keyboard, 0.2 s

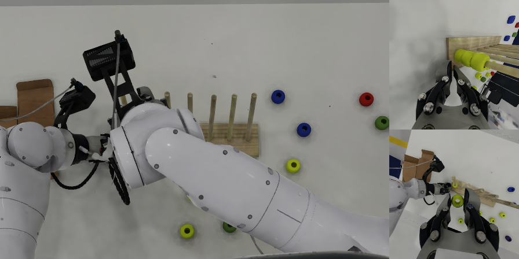R -98 808 338, -22 81 54, 93 0 38, 28. L -147 1034 344, 62 74 26, 77 -64 -1, 0. Camera 1052, 0 94 35, 100 0 0

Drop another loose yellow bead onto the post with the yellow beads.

R> a6 f2 w9 x12
